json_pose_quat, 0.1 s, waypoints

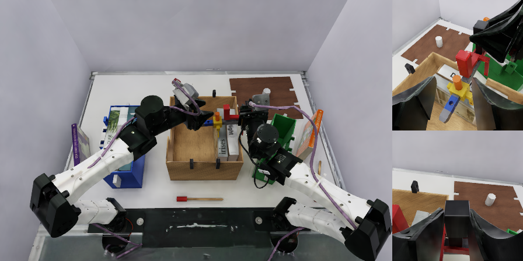R 314 -168 305, 100 3 4, 3 -99 11, 26. L 287 -22 334, 52 -86 -3, -86 -52 0, 48. Camera -162 15 944, 51 -1 -86, -1 -100 0
{"right": {"position": [0.314, -0.168, 0.305], "rotation": [0.029, 0.692, 0.051, 0.719], "gripper": 0.026}, "left": {"position": [0.287, -0.022, 0.334], "rotation": [0.344, 0.624, -0.351, 0.607], "gripper": 0.048}}

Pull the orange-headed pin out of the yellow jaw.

{"right": {"position": [0.311, -0.172, 0.351], "rotation": [0.007, 0.668, 0.021, 0.744], "gripper": 0.000}, "left": {"position": [0.287, -0.022, 0.333], "rotation": [0.344, 0.625, -0.351, 0.607], "gripper": 0.047}}
